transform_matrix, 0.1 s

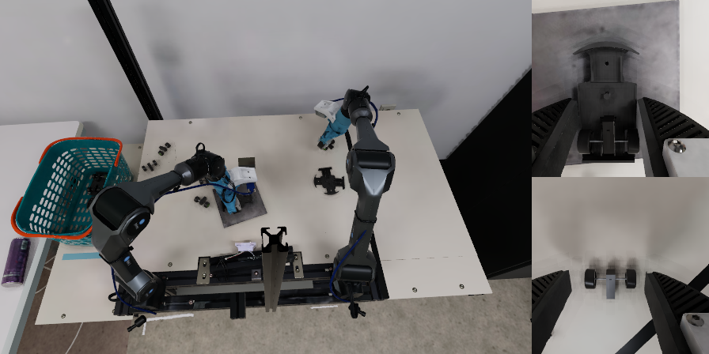R 479 -308 187, 18 12 -98, 67 -74 3, 67. L 259 34 173, 3 -20 -98, -98 -20 1, 49. Camera -172 -49 1061, 50 -2 -86, -5 -100 -1
right matrix: 0.721 0.669 0.180 0.479 0.658 -0.743 0.124 -0.308 0.217 0.029 -0.976 0.187; gripper: 0.067
left matrix: 0.202 -0.979 0.028 0.259 -0.959 -0.203 -0.198 0.034 0.200 0.013 -0.980 0.173; gripper: 0.049

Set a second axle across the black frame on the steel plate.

right matrix: 0.718 0.671 0.185 0.479 0.662 -0.741 0.117 -0.310 0.215 0.038 -0.976 0.189; gripper: 0.068
left matrix: 0.197 -0.980 0.028 0.259 -0.960 -0.198 -0.197 0.034 0.199 0.012 -0.980 0.167; gripper: 0.036
